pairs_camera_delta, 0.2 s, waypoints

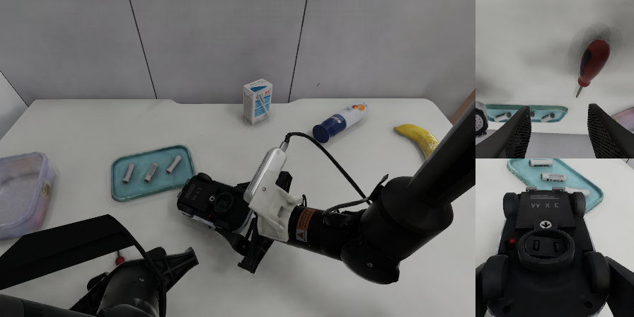R -6 89 449, -73 -5 68, 43 -81 40, 80. L -151 164 383, -32 8 94, -88 35 -32, 45. Camera 465, 1 -66 -75

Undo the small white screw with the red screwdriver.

R: position x=+0 y=+0 z=-1 rotation rx=+0.1 ry=+0.6 rz=-0.1 grip=-41 | L: position x=-26 y=+11 z=-12 rotation rx=-0.4 ry=+0.7 rz=-0.7 grip=-1
